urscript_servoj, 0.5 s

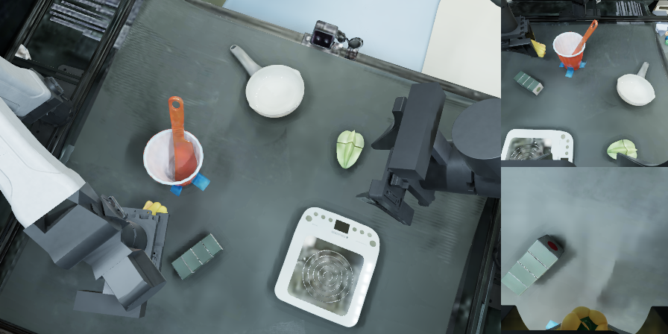R joints -35 103 79 -62 0 45, 145 -181 88, 3 6 -100, 21 -98 -5, 43. L joints 0 73 74 -44 -1 0, -8 124 239, -1 -73 -68, -100 3 -1, 74. Camera 153 -2 766, -22 -7 -97, -31 95 0
servoj([-0.6099, 1.7997, 1.3786, -1.0855, -0.0032, 0.7817]) # right
rq_move(105) # right
servoj([-0.0045, 1.2785, 1.2924, -0.7667, -0.0110, 0.0042]) # left
rq_move(0) # left

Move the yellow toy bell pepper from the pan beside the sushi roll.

servoj([-0.5958, 1.8287, 1.1930, -0.9379, 0.0000, 0.8419]) # right
rq_move(255) # right
